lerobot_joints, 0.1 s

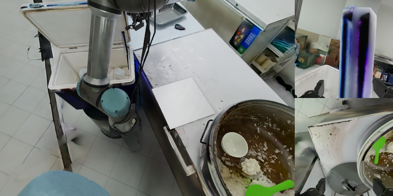R joints 46 -126 109 -96 -71 -41, 378 -370 684, 48 -2 -88, 1 100 -2, 88. L joints 133 -58 77 -30 -60 -12, 106 765 514, -97 -20 -17, -24 92 30, 88. Camera 62 2 1009, 12 47 -88, 97 -24 0
{"right_j1.pos": 45.9, "right_j2.pos": -125.8, "right_j3.pos": 109.3, "right_j4.pos": -95.6, "right_j5.pos": -71.3, "right_j6.pos": -40.6, "right_grip.pos": 100, "left_j1.pos": 132.8, "left_j2.pos": -57.8, "left_j3.pos": 76.9, "left_j4.pos": -30.0, "left_j5.pos": -59.9, "left_j6.pos": -12.3, "left_grip.pos": 100}

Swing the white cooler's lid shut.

{"right_j1.pos": 45.9, "right_j2.pos": -125.8, "right_j3.pos": 109.3, "right_j4.pos": -95.6, "right_j5.pos": -71.3, "right_j6.pos": -40.6, "right_grip.pos": 100, "left_j1.pos": 132.5, "left_j2.pos": -59.6, "left_j3.pos": 80.0, "left_j4.pos": -32.1, "left_j5.pos": -62.2, "left_j6.pos": -18.4, "left_grip.pos": 100}
